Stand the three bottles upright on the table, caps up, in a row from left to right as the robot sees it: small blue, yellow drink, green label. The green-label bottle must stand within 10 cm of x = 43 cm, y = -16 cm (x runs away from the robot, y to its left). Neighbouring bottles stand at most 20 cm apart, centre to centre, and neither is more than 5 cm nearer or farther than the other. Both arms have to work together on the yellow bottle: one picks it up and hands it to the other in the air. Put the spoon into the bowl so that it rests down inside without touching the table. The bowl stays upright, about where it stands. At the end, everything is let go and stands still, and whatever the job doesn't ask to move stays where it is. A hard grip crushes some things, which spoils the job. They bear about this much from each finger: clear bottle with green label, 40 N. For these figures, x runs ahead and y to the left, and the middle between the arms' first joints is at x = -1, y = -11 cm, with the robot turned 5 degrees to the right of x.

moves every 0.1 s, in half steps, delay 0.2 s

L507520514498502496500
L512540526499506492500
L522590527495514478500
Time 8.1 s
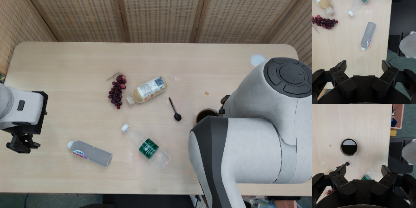C570 R545647284503600501497501400085e541563165 L418648286500600499498499400085e416563169

L529634519493524465500
L530668499489528457500
L527684484486530454500
L526684470489530454500
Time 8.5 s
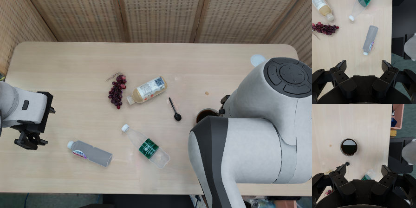C570 R545647284503600501497501400085e541563165 L420657289510599499491499400085e415561175

L526678467491530455500
L522660468491528461500
L518646473492526467500
L513620485492522475500
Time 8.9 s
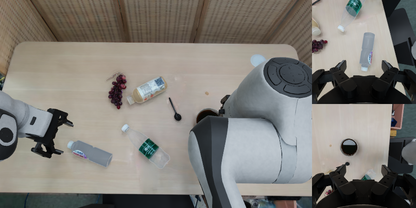C570 R545647284503600501497501400085e541563165 L425682285534594490476499403085e410557192

L508600494494518482500
L503570503498512490500
L499548510498508496500
L498530512
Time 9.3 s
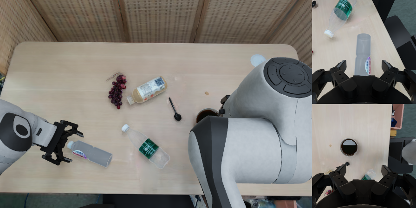C570 R545647284503600501497501400085e541563165 L427699280546587483467500406085e411556211

L497518510
L498512509
L499508504
L500508503
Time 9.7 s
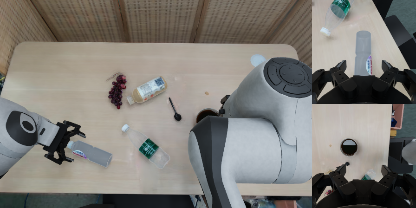C570 R545647284503600501497501400085e541563165 L427703281546587482464499407085e413557218

L500508503
L499508502
L499508502
L499506502
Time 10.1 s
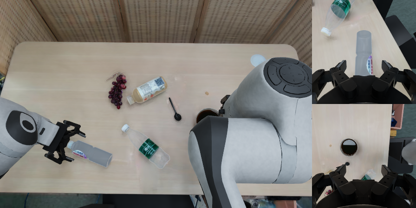C570 R545647284503600501497501400085e541563165 L427703281547587482464500407085e413557219

hold
hold
hold
hold
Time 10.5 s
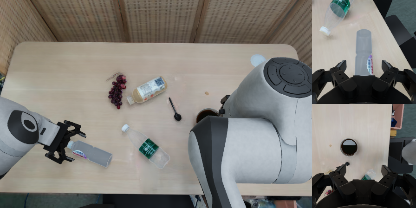C570 R545647284503600501497501400085e541563165 L427704281546587481464499407085e414557220

hold
L505516497
L510532495
L512554492
L512572489
L510574488
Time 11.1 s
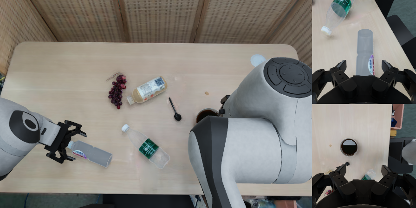C570 R545647284503600501497501400085e541563165 L428705282547586483465501406085e415558222

L509570489
L507554495
L506540500
L505526504
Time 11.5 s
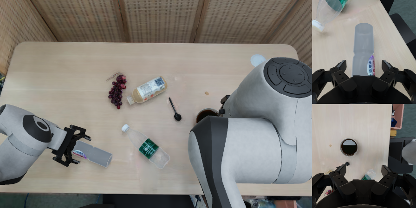C570 R545647284503600501497501400085e541563165 L429715280547586483465500406085e419560232

L505514504
L505508504
L503504503
L504502501500500500460
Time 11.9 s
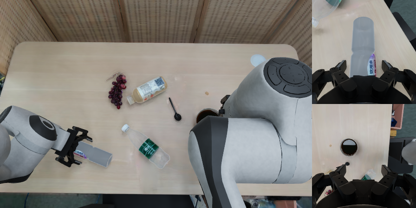C570 R545647284503600501497501400085e541563165 L429719280546587482464499407085e421563237

L504500501500500500460
L506500500500500500460
L504500501500500500460
L503500500500500500460
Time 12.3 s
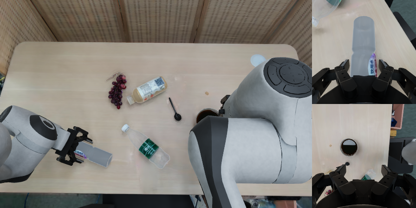C570 R545647284503600501497501400085e541563165 L430719280546587482464500407062e421563237

L500500500500500500460
L500500500500498500460
L498500499500498500460
hold
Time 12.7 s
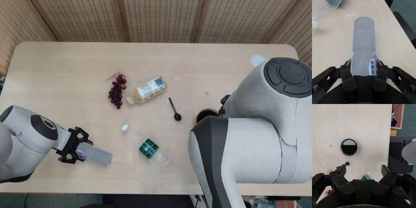C570 R545647284503600501497501400085e541563165 L430719280546587482464500407054e421563237

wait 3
L498486499
L498470499
L498460499
L500450497
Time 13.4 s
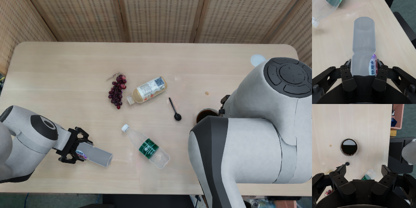C570 R545647284503600501497501400085e541563165 L430719280546587482464500407054e421562237

L501452498
L504458495
L505466491
L503472487
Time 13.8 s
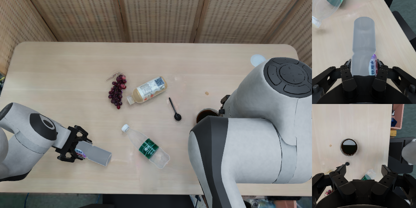C570 R545647284503600501497501400085e541563165 L430716282545588482464499407054e420562235

L503474487
L502474488
L504474493
L507478495
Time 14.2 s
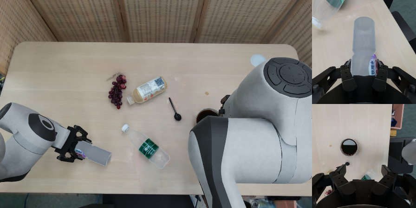C570 R545647284503600501497501400085e541563165 L429716281545588482464499407054e420561233

L507484498
L506492500
hold
hold
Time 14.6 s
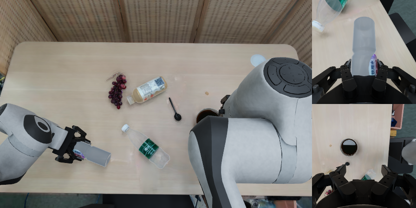C570 R545647284503600501497501400085e541563165 L430713280546587483465500406054e418560229

L499506502
L499506502
L491482508
L484460513
L468438531501496511490
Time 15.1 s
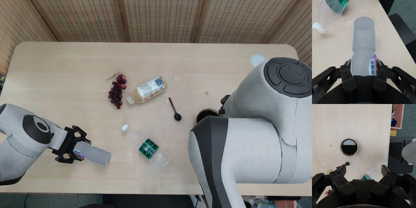C570 R545647284503600501497501400085e541563165 L430712280546587482465500406054e417559227

L459420549504492520490
L462426551506486534490
L470438545505480544490
L479456537506478552490
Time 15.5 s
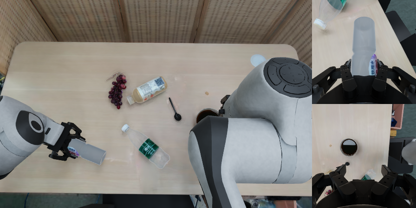C570 R545647284503600501497501400085e541563165 L425706282539590481465495406054e415558222

L484468534506478558490
L487476531508478559490
L486480532509478560490
L486480535510478559490
